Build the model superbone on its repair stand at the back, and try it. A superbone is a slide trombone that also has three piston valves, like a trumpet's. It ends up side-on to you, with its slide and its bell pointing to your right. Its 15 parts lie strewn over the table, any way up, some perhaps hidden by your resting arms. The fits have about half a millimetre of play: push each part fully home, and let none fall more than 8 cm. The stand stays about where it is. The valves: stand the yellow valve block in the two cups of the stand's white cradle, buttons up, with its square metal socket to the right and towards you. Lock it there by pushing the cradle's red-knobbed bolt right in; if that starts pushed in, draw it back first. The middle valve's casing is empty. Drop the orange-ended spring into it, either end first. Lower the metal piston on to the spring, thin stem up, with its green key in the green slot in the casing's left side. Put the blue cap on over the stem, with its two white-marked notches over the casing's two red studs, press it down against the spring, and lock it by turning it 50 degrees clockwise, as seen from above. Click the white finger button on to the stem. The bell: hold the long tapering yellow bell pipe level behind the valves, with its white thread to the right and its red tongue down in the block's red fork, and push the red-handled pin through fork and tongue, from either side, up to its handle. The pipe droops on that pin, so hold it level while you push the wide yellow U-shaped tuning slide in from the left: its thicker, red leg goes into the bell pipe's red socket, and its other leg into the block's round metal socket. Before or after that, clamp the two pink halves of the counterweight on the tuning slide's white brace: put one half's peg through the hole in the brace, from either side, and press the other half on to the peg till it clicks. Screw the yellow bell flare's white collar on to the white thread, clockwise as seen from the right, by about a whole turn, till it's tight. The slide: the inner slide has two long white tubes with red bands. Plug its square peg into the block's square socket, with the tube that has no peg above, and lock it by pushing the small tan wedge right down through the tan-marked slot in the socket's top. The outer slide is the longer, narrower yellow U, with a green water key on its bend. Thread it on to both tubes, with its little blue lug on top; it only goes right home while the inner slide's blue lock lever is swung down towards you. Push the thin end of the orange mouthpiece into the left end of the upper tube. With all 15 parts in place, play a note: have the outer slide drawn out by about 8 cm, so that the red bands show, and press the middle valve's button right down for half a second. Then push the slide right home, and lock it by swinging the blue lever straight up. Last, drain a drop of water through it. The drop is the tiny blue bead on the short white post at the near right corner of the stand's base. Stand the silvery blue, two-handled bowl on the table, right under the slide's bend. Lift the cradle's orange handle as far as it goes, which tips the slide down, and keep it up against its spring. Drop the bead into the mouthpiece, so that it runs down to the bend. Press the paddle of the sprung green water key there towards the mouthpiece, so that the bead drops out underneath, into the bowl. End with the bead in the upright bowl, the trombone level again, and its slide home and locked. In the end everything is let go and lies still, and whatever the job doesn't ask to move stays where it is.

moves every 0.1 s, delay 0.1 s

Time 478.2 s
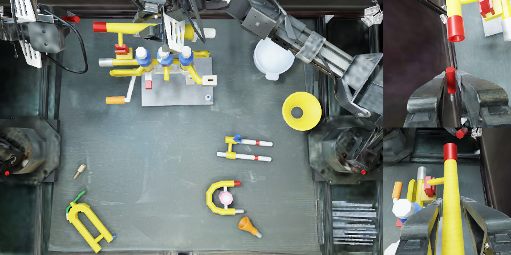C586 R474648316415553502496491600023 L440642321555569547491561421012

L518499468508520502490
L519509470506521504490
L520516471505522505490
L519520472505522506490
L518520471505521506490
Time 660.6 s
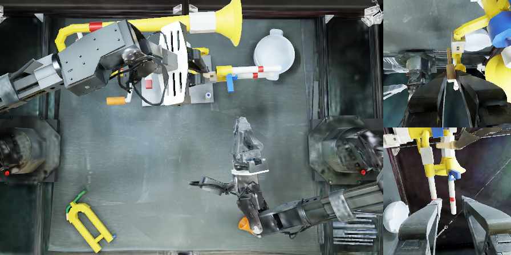C586 R531650265477496597503400497025 L514644284558582499496504600011

L509483513502499493491
L507484512502499494491
L506483511502499494491
L505484510502499495491
L503485508502499496491
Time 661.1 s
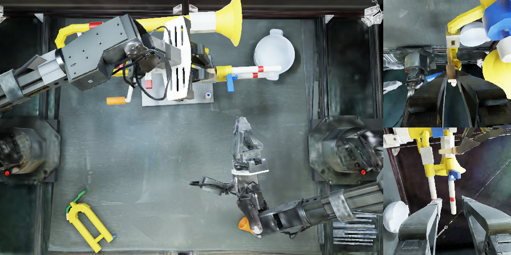C586 R531650265477496597503400497025 L517643287560580499497504600010

L502486507502499496491
L502486507502498496491
L501485507502498496491
L502486507501498496491
L502486506501499496491
L501486507501498497491
L501486507502498497491
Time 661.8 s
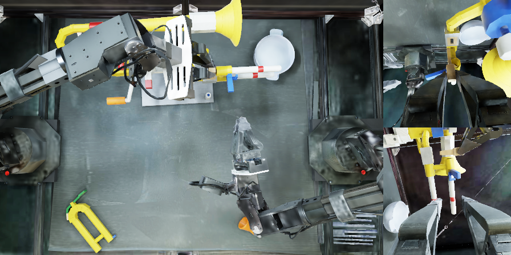C586 R531650265477496597503400497025 L517643287561579499497503600010

L501485507502498496491
L501485507501498496491
L501485506501498496491
L501486507501498496491
L501486507502498496491
L501486506502498496491
L501486506501498497491
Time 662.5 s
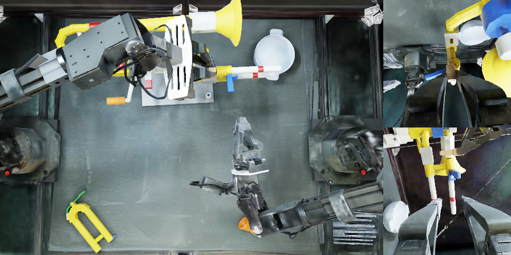C586 R531650265477496597503400497025 L517643287561579499497503600010

L501486505501499497491
L501486506501498496491
L501486506502498496491
L501486506501498496491
L500486506501498496491
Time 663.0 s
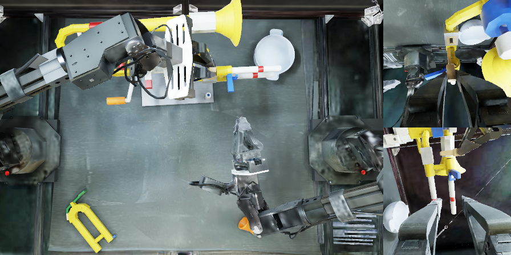C586 R531650265477496597503400497025 L517643287561579499497503600010

L500486506501498497491
L500490507502498497491
L500493507502498496491
L500494508502498496491
L500494508502498497491
L499494507502498497491
L500493506502498497491
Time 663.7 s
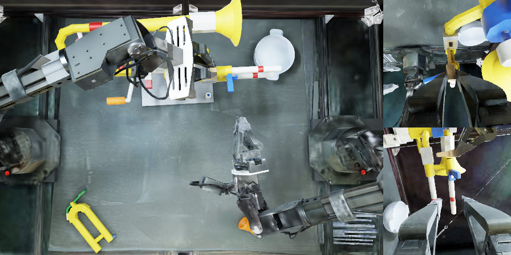C586 R531650265477496597503400497025 L518645287561579500497503600010

L500493505502499497491
L500490506501499496491
L500490505501499497491
L499487505501498497491
L499487506502498496491
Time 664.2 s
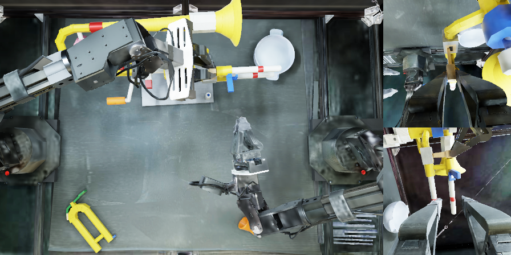C586 R531650265477496597503400497025 L518647288561579500497502600010

L499487506502498496491
L499487505501498497491
L499484505501498497491
L499485505501499497491
L500484505501498496491
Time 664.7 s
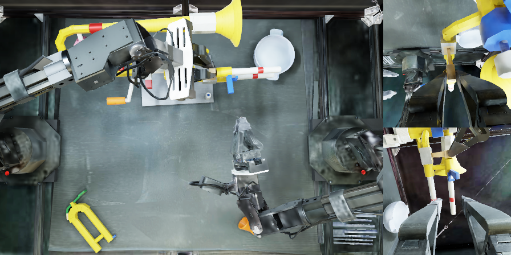C586 R531650265477496597503400497025 L517648288561579500497502600010

L500484505501498496491
L500484505502499496491
L500484505502499496491
L500485504501498497491
L500484505501498496491
L500484505501499496491
L500484505502499496491
L500484504502499496491
L500484505502498496491
L500484504502498496491
L500484504501499496491
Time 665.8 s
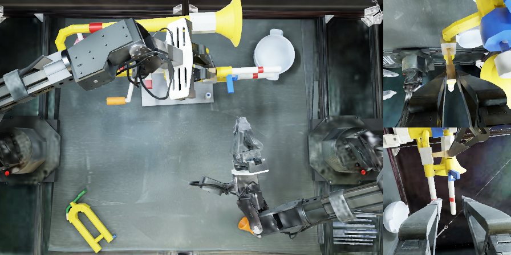C586 R531650265477496597503400497025 L517647288561579500497502600010

L500484503501499497491
L500484503501499497491
L500484504501498496491
L501484504502499496491
L500484504502499496491
L500486504502498496491
L501488503502499496491
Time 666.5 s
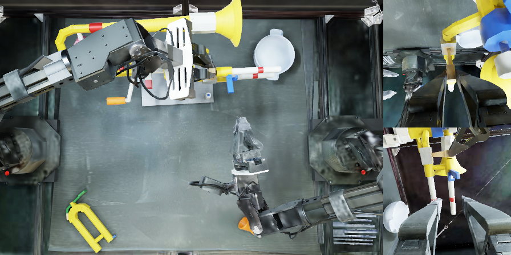C586 R531650265477496597503400497025 L517648288561579500497502600010

L500489503502499496491
L500490503502499496491
L500490502502499496491
L500489502502499496491
L500489501502499496491
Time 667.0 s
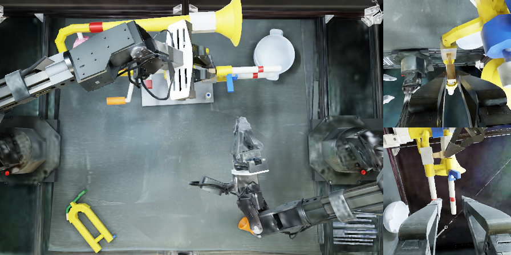C586 R531650265477496597503400497025 L518650288561579501496502600010

L500489502502499496491
L500490501502499497491
L500490502502499497491
L500490502501500497491
L500490502501499496491
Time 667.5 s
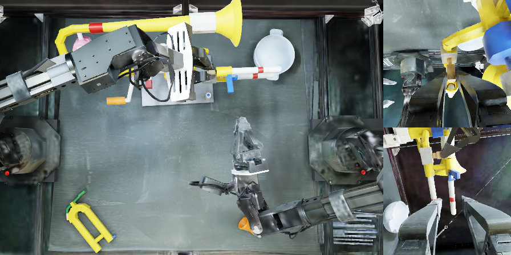C586 R531650265477496597503400497025 L518652288561579501496502600010

L500489502501499496491
L500488502501499497491
L501488503501499497491
L500487503501499497491
L501487503501499497491
L500487503501499497491
L501487503501499497491
L501487503501499497491
L501489503502499497491
L501490503501499497491
L500492503501499497491
L501493503501499497491
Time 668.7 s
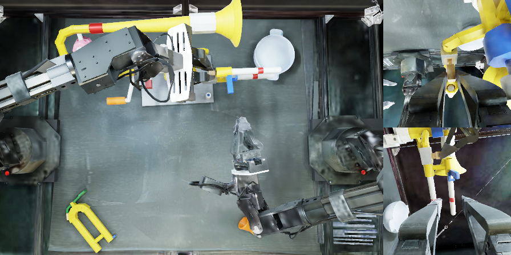C586 R531650265477496597503400497025 L518652288562578501496501600010

L500495503
L501497503
L501497503
L500499503
L500499503
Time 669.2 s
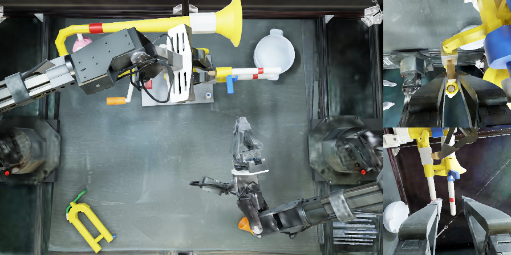C586 R531650265477496597503400497025 L518653288563578502496501600010

L500499503
L500499502
L501501502
L500501503
L501501503
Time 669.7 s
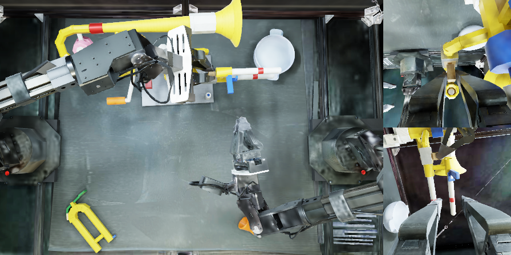C586 R531650265477496597503400497025 L518654288563577502496501600010

L500500503
L500499503
L500499503
L501499503
L500499503
L500499503
L501498503
L500499503
R499509494494500503537 L500496502
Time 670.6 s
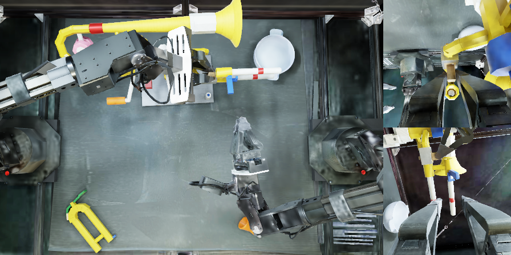C586 R531650265477496597503400497025 L518654288564577502496501600010

R499519488487501506537 L500493501
R498525481482502508523 L500493501501500500514
R497528476481502508505 L500493502500500500506
R498530472480502508500 L500482502
R499530470480503508500 L500468503501499497500
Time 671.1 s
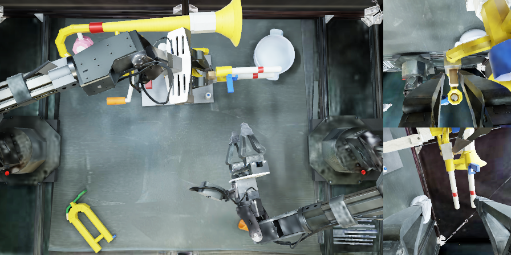C586 R531660258479517596514403520062 L517655287561579500497502600017

R499529468480503508500 L499459502501498496500
R500529466480504508500 L499455499500497495500
R500528464480505508500 L498448493497495494500
R501528462480505507500 L498445486494493493500
R500519474486503504500 L499455488496495493500
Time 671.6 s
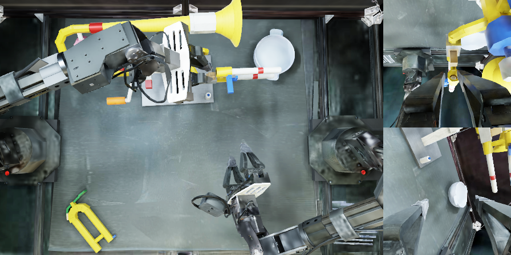C586 R532671245482543589527415546062 L516644285561579499492508599017

R500517472487503504500 L499458487496495493500
R501519468484505505500 L498456486495494492500
R501515473487504504500 L498460488496495493500
R502515470487504504500 L499463490497496493500
R502516465485505504500 L499465491497496494500
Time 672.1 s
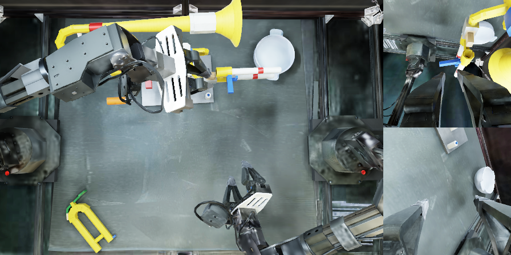C586 R534677235485557581534426558062 L515636280564577497486515598017

R501514470487504503500 L499468493498496494500
R502513467487504503500 L499470493498497494500
R504514463485506504500 L499470495498497494500
R503512467487505503500 L499472496499497494500
R504511465487505502500 L499473496499497494500
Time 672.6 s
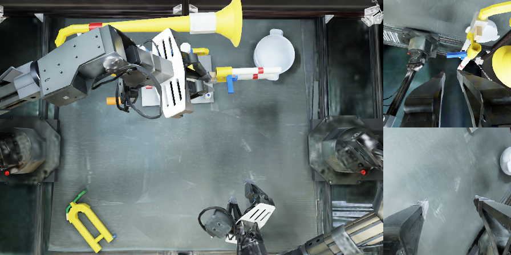C586 R536683221488572568543442569062 L515631277565576496482520596017

R505512461485507502500 L499474496499498494500
R504510465487505502500 L500475498500498495500
R505509463486505502500 L500476498500498495500
R506508459485507502500 L499477498500498495500
R505506463487506502500 L499478498500498495500
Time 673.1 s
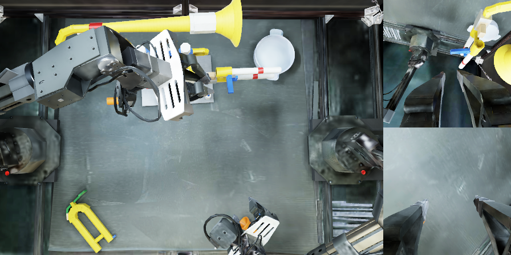C586 R539687210492583556551455573062 L515629276566575496481522596017

R507506461487506501500 L499478499501498495500
R508505460486506500500 L500479500501499495500
R506504466488505500500 L500479500501499495500
R505505471490504500500 L500480501501499495500
R504506475491504500500 L500481501501499495500
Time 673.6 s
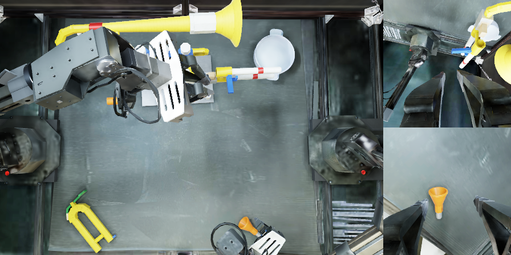C586 R543689196497591541558468575062 L515628275566575496481522596017

R503505480493503500500 L500481501501499495500
R501508487495502500500 L500481501501499495500
R500510492497501501500 L500481501501499495500
R500509495 L500481501501499495500
R502510498 L500481501501499495500
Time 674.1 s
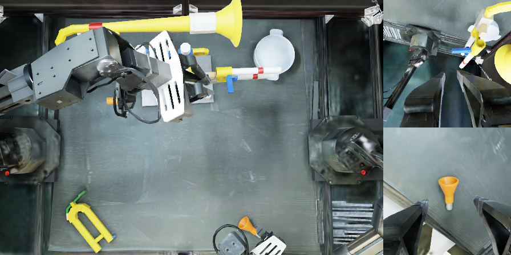C586 R543692191498594534562474574062 L515628275566575496481522596017

R502511500 L500481501501499495500
R502511501 L500484501501499496500
R501511501 L500486501500499496500
R501510502 L500487501500499496500
R501509502 L500487501500499497500
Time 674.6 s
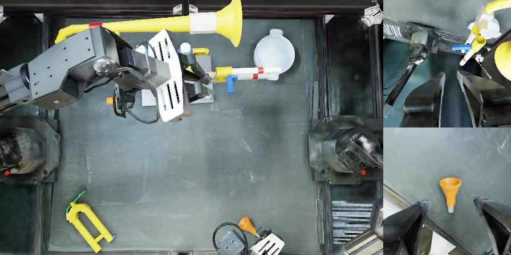C586 R544695191497594534562475575062 L515626275567574496481522596017

R501508502 L499489502
R500506502 L500489502501499497500
R500504502 L500490502501499497500
R500503501 L500489502501499497500
R501503501 L500490502
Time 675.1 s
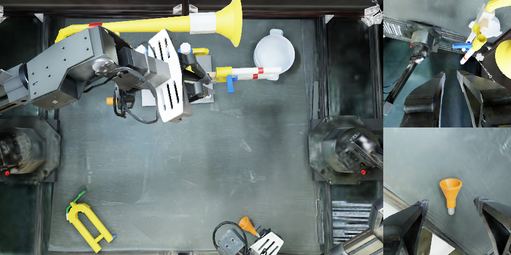C586 R544697191497594534561475575062 L515626275567574496481522596017

R501503501 L500490502
R500503502 L499490501
R500503501 L499490501
R500503501 L499489501
R500503501 L500490501
R500503501 L499490501
R500503501 L500492501
R501503501 L500493501
R500503501 L500492501
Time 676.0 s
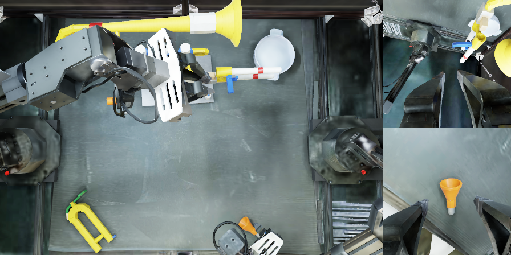C586 R544697191497594534561475575062 L515625275568573497481522596017

R500503502 L500493501
R500502501 L500493501
R500503502 L500494501
R500503501 L500494501
R500502501 L500494501
R500503501 L500495501
R500502501 L500495501
R500502501 L500496501
R500502501 L500496501
R500502501 L500497501
R500502501 L500497501
R500502501 L500497501
R500512504 L500497501
R500520507500501498500 L501498500
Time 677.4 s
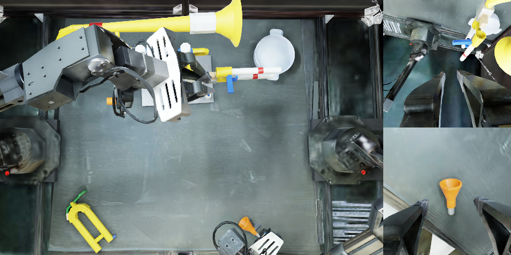C586 R544697191497594534561475575062 L515624275569573497481522596017

R500519506 L500498500
R500518507
R500517506
R500516506
R500513506
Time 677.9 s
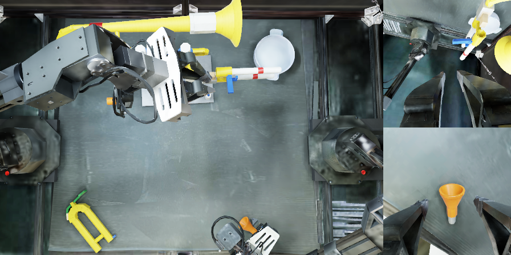C586 R544705193498594534561474575062 L515623275569572497481522596017

R500512506
R500512505
R500511505
R500511505
R500510505
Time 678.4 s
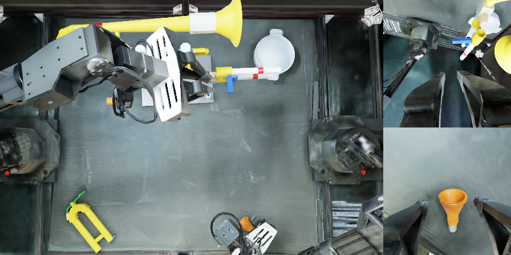C586 R544708194498594534561474575062 L515623275569572497481522596017

R500509505
R500506504
R500504503
R500503503
R500503503
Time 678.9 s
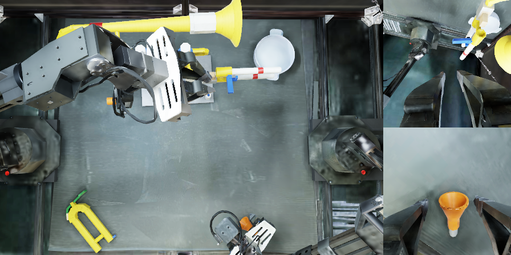C586 R544710195498594534561474575062 L515623276569572497481522596017

R500503503500501499460
R500503503500501499460
R501502502500501499460
R500501501499501499462
R500502502500501499462
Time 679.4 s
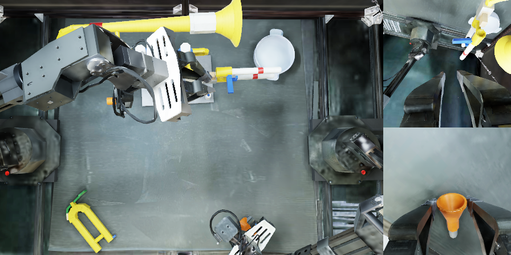C586 R544710195499594534561474575039 L515623276569572497481522596017

R501502502500500499462
R500502502
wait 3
R500501501
R500501502
R500501502
R500501502
R500493501 L486496501501498498500
R499485502 L471493503501496496500
R499481501 L468494504501495496500
R494476502500499501490 L465499507502495497500
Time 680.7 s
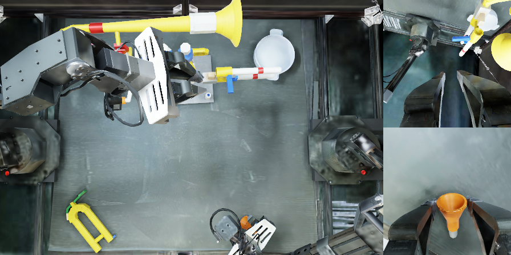C586 R544709197501593536561471574039 L509620275572569500480521596017

R490474503501498501490 L463500507502494497500
R488475505501498500490 L465501507502495497500
R483473513503496499490 L469503506501495497500
R479471520505494498490 L471505507501495498500
R479474521505495498490 L476506505501496499500
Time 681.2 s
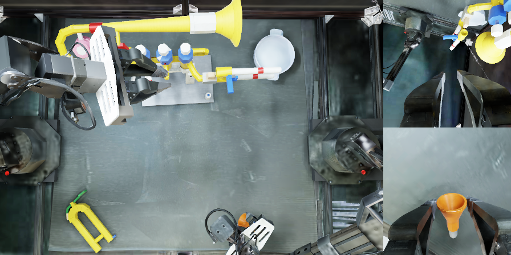C586 R540701202503591542555464575039 L493615276578562508474520595017

R478474523505495499490 L482507505501497500500
R478473525506494498490 L486510505500497501500
R477472528506494498490 L487509506500497501500
R477472529507495498490 L489510505
R478473530507495498490 L492510505499498501500
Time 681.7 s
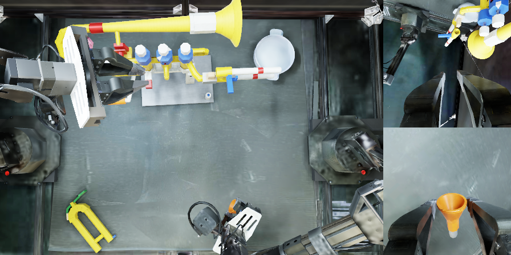C586 R532692214504586551546453575039 L485613277580559512472519594017

R478474530507494497490 L494511504
R478475531507494497490 L495511504500498501500
R479476532507495497490 L496511504
R479476532507495497490 L497511504
R479476533507495498490 L498513504
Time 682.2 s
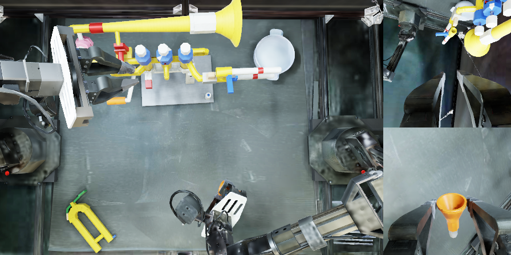C586 R524683226504580559537443574039 L482612277581558514471519594017

R479476532507495498490 L499513504499499503500
R479476532507495498490 L499513504499499503500
R479476533507495497490 L500513503
R480476534507495498490 L502513504499499503500
R480476534507495498490 L502514504499499503500
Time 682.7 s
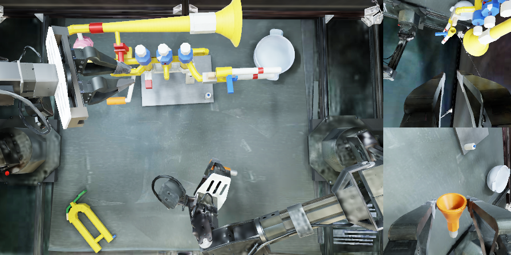C586 R515674242504572569525432569039 L480612277581557514470519594017

R480477534507495498490 L503513504499500503500
R480477534507495498490 L503513504499500503500
R480476534507495499490 L503513504499500503500
R481476535507495499490 L503513504499499503500
R481476535507495499490 L503513503499500503500
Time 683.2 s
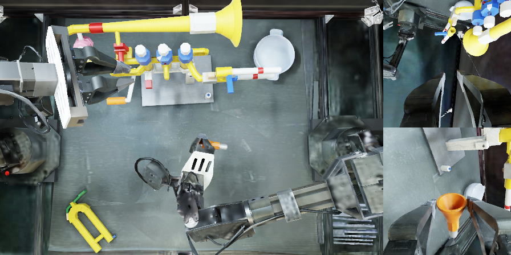C586 R508667257502565576514424564039 L480612277581557514470519594017

R481476535507495499490 L503513503499500503500
R481476535506495499490 L503513503499500503500
R481476536507495499490 L503514504499499503500
R481476536507496499490 L503514504499499503500
R481477536507496499490 L503513504499500503500
